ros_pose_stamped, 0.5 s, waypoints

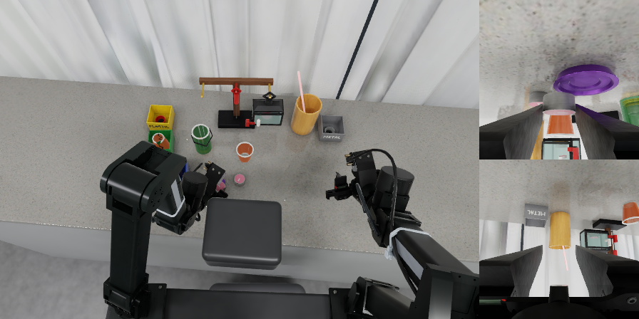R 315 -258 185, 75 16 -64, -22 98 0, 43. L 327 86 42, 59 -39 -71, 55 84 0, 33. Camera -17 17 920, 45 1 -89, 2 -100 0
right_pose: {position: {x: 0.3151, y: -0.2581, z: 0.1847}, orientation: {x: -0.098, y: 0.899, z: 0.045, w: 0.424}}
right_gripper: {position: 0.0433}
left_pose: {position: {x: 0.3273, y: 0.0856, z: 0.0421}, orientation: {x: 0.263, y: 0.885, z: -0.108, w: 0.368}}
left_gripper: {position: 0.0334}

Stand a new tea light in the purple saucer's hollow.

right_pose: {position: {x: 0.3151, y: -0.2581, z: 0.1846}, orientation: {x: -0.099, y: 0.899, z: 0.045, w: 0.424}}
right_gripper: {position: 0.0443}
left_pose: {position: {x: 0.3445, y: 0.1048, z: 0.0432}, orientation: {x: 0.194, y: 0.902, z: -0.081, w: 0.377}}
left_gripper: {position: 0.0274}
